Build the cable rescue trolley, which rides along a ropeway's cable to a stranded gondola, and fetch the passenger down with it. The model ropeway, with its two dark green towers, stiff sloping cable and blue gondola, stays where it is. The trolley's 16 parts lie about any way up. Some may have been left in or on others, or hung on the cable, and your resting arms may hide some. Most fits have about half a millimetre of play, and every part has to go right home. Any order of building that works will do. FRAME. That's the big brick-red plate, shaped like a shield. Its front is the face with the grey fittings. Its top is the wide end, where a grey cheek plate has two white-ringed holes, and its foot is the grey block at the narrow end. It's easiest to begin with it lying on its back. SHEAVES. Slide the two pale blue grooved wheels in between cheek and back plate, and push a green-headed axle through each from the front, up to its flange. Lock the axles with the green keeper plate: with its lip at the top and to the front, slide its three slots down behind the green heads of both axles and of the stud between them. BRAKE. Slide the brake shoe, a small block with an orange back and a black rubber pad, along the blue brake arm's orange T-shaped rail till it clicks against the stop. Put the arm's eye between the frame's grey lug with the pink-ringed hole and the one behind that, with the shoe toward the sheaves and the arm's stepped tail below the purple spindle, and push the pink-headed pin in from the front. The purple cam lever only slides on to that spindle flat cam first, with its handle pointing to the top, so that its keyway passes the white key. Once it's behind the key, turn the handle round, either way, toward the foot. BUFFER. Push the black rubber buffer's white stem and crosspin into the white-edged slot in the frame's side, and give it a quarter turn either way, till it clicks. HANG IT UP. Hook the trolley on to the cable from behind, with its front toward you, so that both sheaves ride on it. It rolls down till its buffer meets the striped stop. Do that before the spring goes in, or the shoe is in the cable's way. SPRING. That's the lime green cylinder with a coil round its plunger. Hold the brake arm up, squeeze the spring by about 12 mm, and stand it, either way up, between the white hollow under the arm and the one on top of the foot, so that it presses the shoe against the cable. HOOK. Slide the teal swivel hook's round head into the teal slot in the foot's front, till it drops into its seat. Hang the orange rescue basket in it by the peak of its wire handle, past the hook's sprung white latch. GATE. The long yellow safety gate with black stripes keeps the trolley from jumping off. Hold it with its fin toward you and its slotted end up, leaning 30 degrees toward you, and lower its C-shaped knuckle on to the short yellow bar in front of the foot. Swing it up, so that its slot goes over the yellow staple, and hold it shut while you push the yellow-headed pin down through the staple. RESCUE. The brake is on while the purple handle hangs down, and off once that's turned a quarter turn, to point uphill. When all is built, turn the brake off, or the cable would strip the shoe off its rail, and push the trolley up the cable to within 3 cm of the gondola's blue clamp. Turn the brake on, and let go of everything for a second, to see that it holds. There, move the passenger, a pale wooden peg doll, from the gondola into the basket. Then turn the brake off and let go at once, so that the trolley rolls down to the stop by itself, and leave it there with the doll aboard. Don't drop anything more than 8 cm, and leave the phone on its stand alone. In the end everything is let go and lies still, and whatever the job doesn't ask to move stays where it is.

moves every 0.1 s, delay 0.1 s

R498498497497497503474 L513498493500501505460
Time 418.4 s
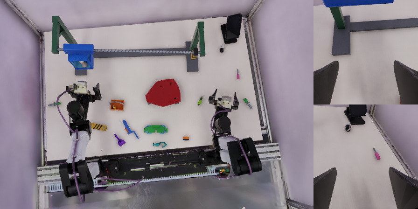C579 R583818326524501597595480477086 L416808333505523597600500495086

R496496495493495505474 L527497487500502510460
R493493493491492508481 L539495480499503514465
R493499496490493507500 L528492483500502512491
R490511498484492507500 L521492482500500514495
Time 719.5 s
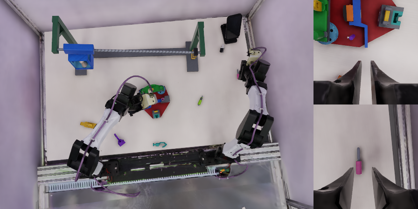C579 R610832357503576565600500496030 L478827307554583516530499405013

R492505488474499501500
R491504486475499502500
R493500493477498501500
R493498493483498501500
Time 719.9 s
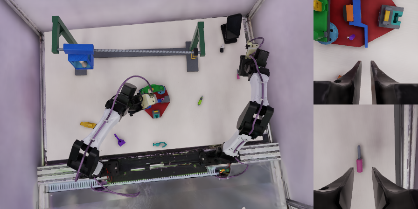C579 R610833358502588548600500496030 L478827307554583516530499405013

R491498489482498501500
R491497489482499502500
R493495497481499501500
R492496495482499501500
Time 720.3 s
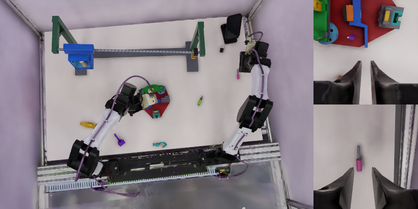C579 R610833360502593537600500496030 L478827307554583516530499405013

R491498488485499502500
R490498483488499502500
R491496483491499502500
R493494489494499501500
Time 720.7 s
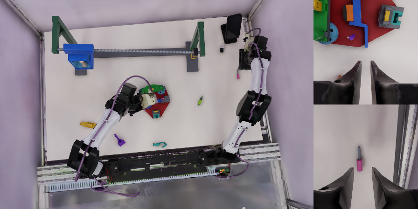C579 R609834361501596527600500497030 L478827307554583516530499405013

R494494493496499501500
R494494494497499500500
R494496495
R495497496
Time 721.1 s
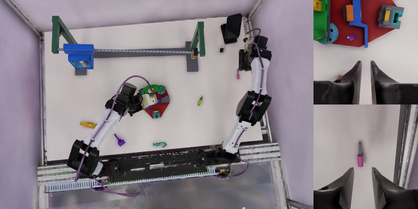C579 R609833359501597524600500497030 L478827307554583516530499405013

R497497498
R500497499
R501498500
hold
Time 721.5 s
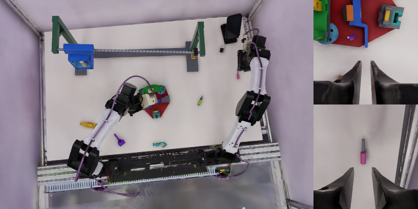C579 R608833358500597522600500498030 L478827307554583516530499405013

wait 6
R501511503494501501492
R502521504489501501492
R502528505486501501494
R499536497485501501500
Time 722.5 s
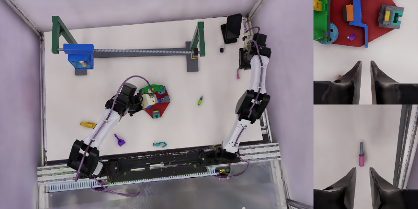C579 R609834363501598521600499497023 L478827307554583516530499405013

R496533489487500501500
R495524490491500501500
R496517495495500501500
R497518496496500501500
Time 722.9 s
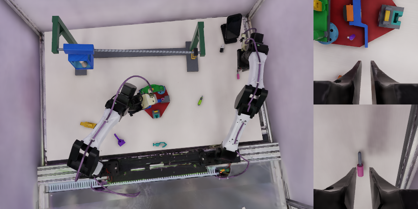C579 R609840361501599512600500496022 L478827307554583516530499405013

R497520496495500501500
R497523497495499501500
R497526496495499501500
R497523497496499501500
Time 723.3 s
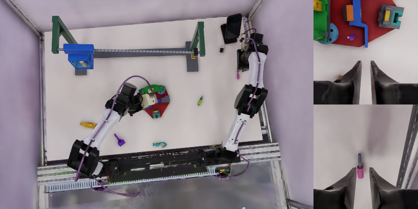C579 R609843361500599511600500496022 L478827307554583516530499405013

R497519497497499501500
R497516497497499501500
R496515496496499501500
R496514496496499501500
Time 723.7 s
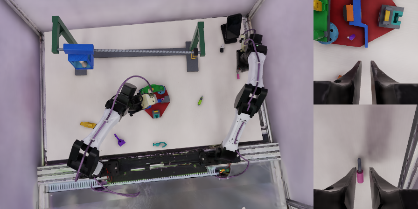C579 R609844361500599512600500496022 L478827307554583516530499405013

R496514495496499501500
R497513496496499501500
R497509496
R499504498
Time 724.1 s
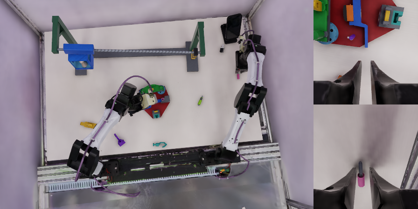C579 R608847360500600509600500497022 L478827307554583516530499405013

R499502498
R499502498
R499502498
R499501498
R499501499
hold
R500500499
R501499499
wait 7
R501499499500500500478
R501499499500500500478
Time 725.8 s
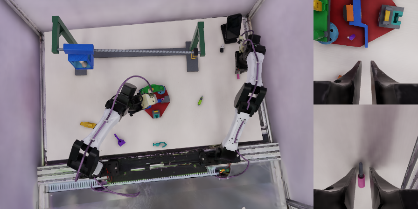C579 R609847360500600509600500497013 L478827307554583516530499405013

R500499500500501500487
hold
hold
hold
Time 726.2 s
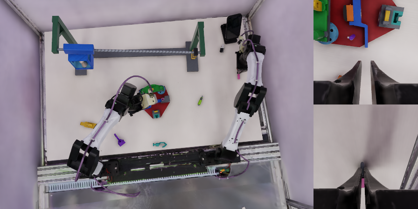C579 R609847360500600508600500497005 L478827307554583516530499405013

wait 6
L501496500497494496515
L502493501495488492515
R499484501 L503490501493484489511
R498470500501500501496 L505488500492483487500
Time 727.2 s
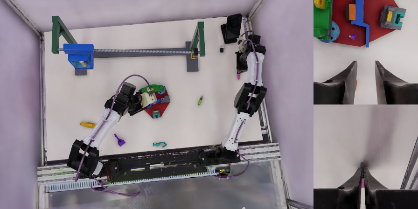C579 R609847360500600508600500496005 L477827308554582517536496407027

R497459500 L506488496492485487500
R484458495500502506496 L507486494492484486500
R471464487499505511496 L507485493492483485500
R469473485498505512496 L507485494493486486500
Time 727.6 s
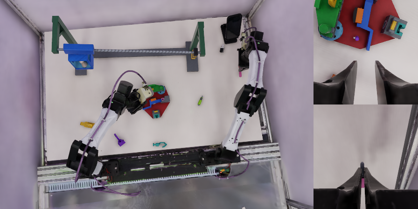C579 R607838360497600508600503494005 L478825310559578522551485416027

R460474483498506514496 L507484495493486486500
R455470484500507515496 L507485496493486486500
R455468485501507515496 L506487494493487487500
R453466485502508516496 L506486494493486486500
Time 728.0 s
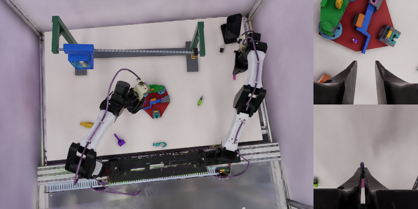C579 R597836354485599502598516486005 L479822310562574526561475425027

R452467486503509517496 L506484495493485486500
R455471486502509516496 L506484495494486486500
R453471489503509516496 L506484496494486486500
R452471491504510517496 L506484497494485486500
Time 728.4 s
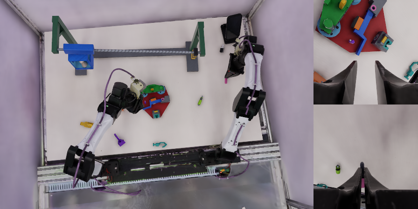C579 R586832349472596500594527478005 L480820310565570531568466435027

R454473492504509516496 L506485497494486487500
R453471491504509517496 L506484497494486486500
R452471492505510518496 L505484497494485486500
R455473492505509517496 L504485497495486487500
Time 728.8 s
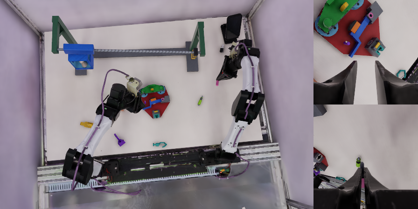C579 R573828344458591501585540467005 L481817310567565537573454449027

R453472491505509518496 L504485498494485487500
R452471493505510518496 L505484499494485487500
R455472492505509517496 L504486500495485488500
R453471492504509518496 L503486500495484488500
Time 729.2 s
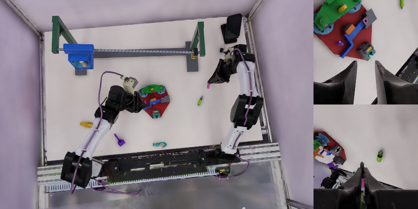C579 R562825340447585503577549459005 L482814310568561541573444461027

R453471492505510519496 L503486500495483488500
R456473492504509518496 L503486500495485488500
R454472491504509519496 L503486500495484488500
R452471493505509519496 L503486501495484488500
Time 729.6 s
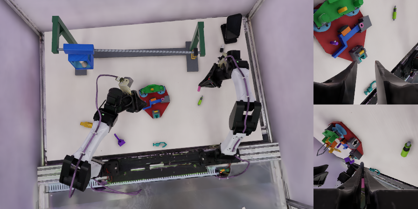C579 R550822335437577506565557450005 L482812311567557547572435476027

R455473493505509518496 L503488500496484489500
R453473494506508517496 L503487501496484489500
R452473497506507516496 L504486500496484489500
R451474497506506514496 L504486500496485489500
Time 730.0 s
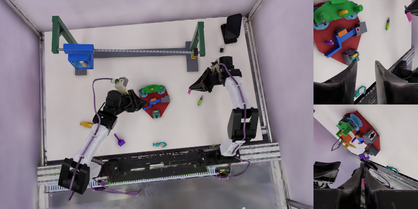C579 R536819330428568511552564443005 L483809312564554554568427493027

R449475497506505513496 L504487499496485489500
R449476497506504512496 L503487499496485488500
R450477498506504512496 L503488499495484488500
R464479501507504510496 L503490499497488491500
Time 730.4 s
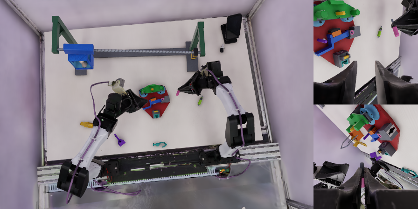C579 R523817328424563513545566440005 L483807312561552559562422505027

R465479500507504509496 L503489500497488491500
R463478500507504509496 L503490500497487491500
R458478497507504509496 L502489499497487490500
R465480498507503507496 L502490498498489492500
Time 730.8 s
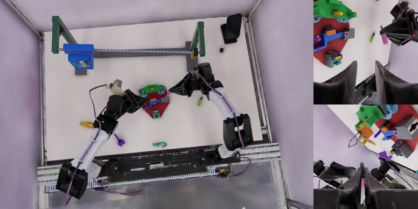C579 R512815326420559514539568438005 L484805313558551563555418516027

R472481501507504506496 L501491499499490493500
R478481504508505506496 L502492499499491493500
R479483502508504506496 L502493498499492494500
R479484499508503505496 L501493498499492494500
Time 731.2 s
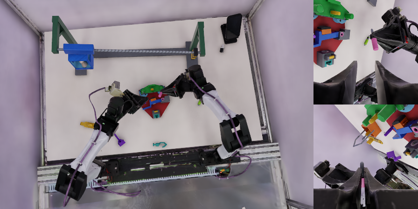C579 R503814325418556515535569437005 L484803313555550567548416524027

R483484500508503505496 L501493497500493495500
R486484502508503504496 L501494497500494496500
R488485501508502504496 L501495497501495497500
R489486501507502504496 L500496497501496497500
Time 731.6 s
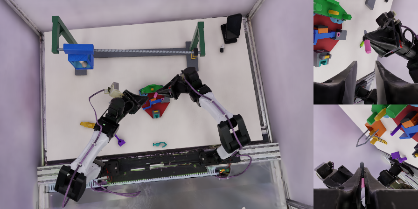C579 R498813324418554517533570436005 L485802313553550569543414529027

R489486500507501504496 L500496497501496497500
R489487500507501504496 L500496496501496497500
R492488500507501503496 L501496496501497498500
R494490500507501503496 L501497495
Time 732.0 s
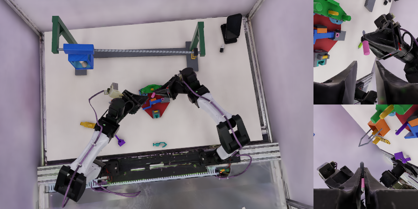C579 R495812324417553518531570436005 L484802314552550570541414531027

R497490501507501503496 L501497496
R498491501507500503496 L500497496
R498491500507500502496 L500498496
R498491500507500502496 L500499498
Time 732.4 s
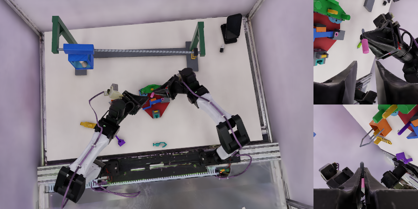C579 R495812324417552519530571436005 L485801313551549571540414531027

R498491499506500502496
R499490499506500502496
R499490500505500502496
R500492501503500501496
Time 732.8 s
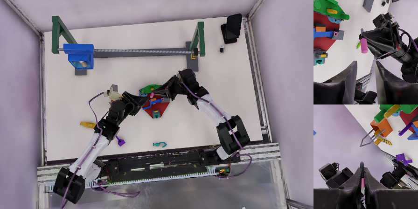C579 R494811324416551521529574439005 L485801313551548571539413530027

R500498501
hold
R500502500
R500502500
R500502500
R500502500
R500502500
hold
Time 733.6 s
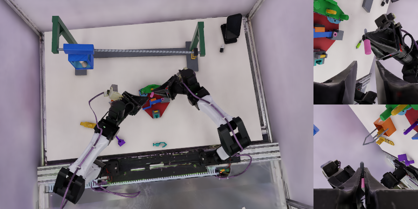C579 R494809324416549522529575440005 L485801313551548572539413530027

hold
hold
hold
hold
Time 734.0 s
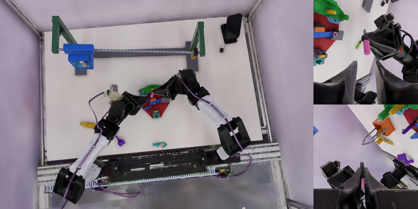C579 R494810324416550522529574440005 L485801313551548572539413530027

hold
L507505506498496503500
L512507510497492506500
L514508513496490507500
L509501518498491505500
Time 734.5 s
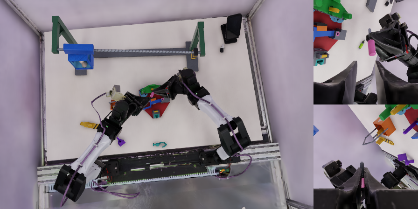C579 R494809324416550522529575440005 L488804313549551571542415533027

L502497520500491503500
L499497518501493502500
L501498515501495502500
L502497514501496502500
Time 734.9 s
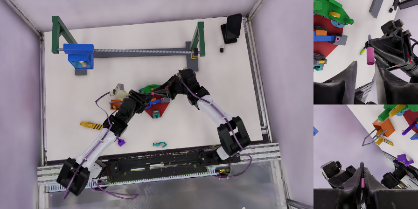C579 R494810324417551522529574440005 L490806316543554572542417537027

R500498499 L502496513501497502500
R500498499 L502496513502497501500
R500498499 L502496513502497500500
R499498499 L501495511502498500500
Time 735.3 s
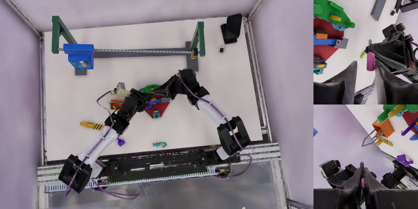C579 R494810324417551522529574440005 L491808318541555573543418538027

R500497499 L501494509
R500497499 L500493508
R499498499 L500492507
R499498499 L500492507
R499498499 L500493507
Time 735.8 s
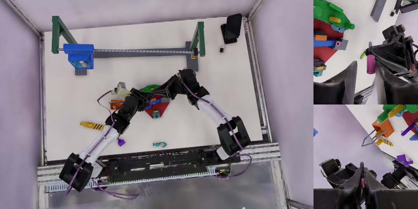C579 R494810324417551522529574440005 L491808319541555573542418538027

R500498499 L499493506
R500498500 L499495504
L498498502
L498501500
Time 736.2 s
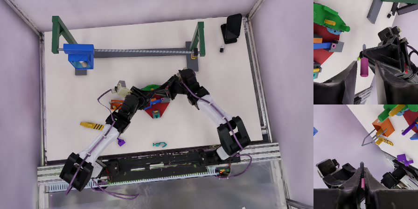C579 R494810324416550522529574440005 L492806321540553574542417537027

L498503499
L499503499
L499502499
hold
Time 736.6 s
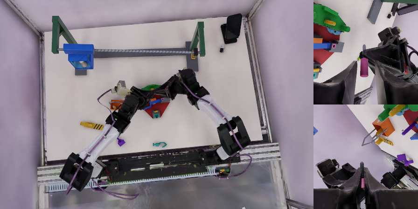C579 R494810324416550522529574440005 L491806321540554574542417537027

hold
hold
L500501499500500501472
L500501499500500501472
L500500500500500500483
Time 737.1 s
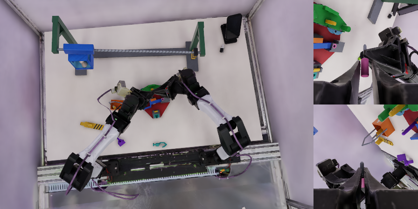C579 R494810324416550522529575440005 L491806321540554574542417537014

L499500501500500500489
L500499501500500500489
L501500500500500500489
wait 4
R500500500500500500516
R500500500500500500516
R500500500500500500514
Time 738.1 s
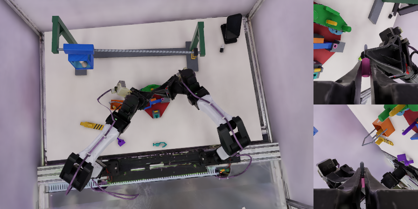C579 R494810324416550522529575440018 L491807321540554574543418538011

hold
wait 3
R512493497
R522488495
R529484493
